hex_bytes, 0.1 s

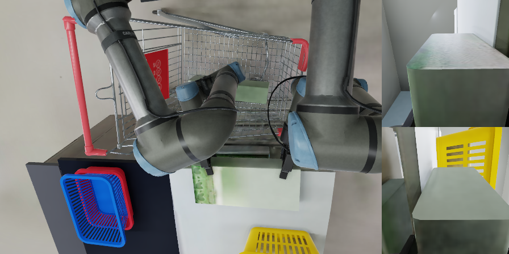R 114 855 -520, -13 -2 -99, -2 -100 2, 87. L -123 860 -546, 31 -3 -95, 2 100 -2, 87. Camera 872, -21 89 -40, 97 23 0

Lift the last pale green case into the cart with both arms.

80080080B8008008000018007FE80A800800800000
